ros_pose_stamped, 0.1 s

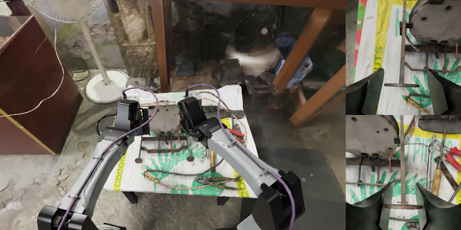R 400 -63 217, 77 1 -64, 4 -100 2, 36. L 395 165 222, 78 2 -63, 2 -100 0, 68. Camera -50 15 854, 62 -1 -78, -3 -100 -2
right_pose: {position: {x: 0.4003, y: -0.0628, z: 0.2171}, orientation: {x: 0.904, y: 0.022, z: 0.427, w: 0.003}}
right_gripper: {position: 0.0360}
left_pose: {position: {x: 0.3950, y: 0.1652, z: 0.2220}, orientation: {x: -0.902, y: -0.009, z: -0.431, w: 0.006}}
left_gripper: {position: 0.0680}

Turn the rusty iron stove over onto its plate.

right_pose: {position: {x: 0.4003, y: -0.0629, z: 0.2171}, orientation: {x: 0.904, y: 0.021, z: 0.427, w: 0.003}}
right_gripper: {position: 0.0000}
left_pose: {position: {x: 0.3966, y: 0.1641, z: 0.2226}, orientation: {x: -0.902, y: -0.009, z: -0.431, w: 0.004}}
left_gripper: {position: 0.0685}
